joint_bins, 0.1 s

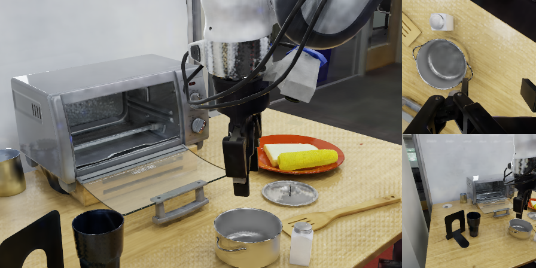R joints 4 -15 15 -140 -2 122 15, 407 123 197, -6 -13 -99, -7 99 -13, 66. Camera 234 798 519, 32 -88 -34, -94 -34 0

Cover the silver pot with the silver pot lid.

121 127 122 122 128 135 135 74
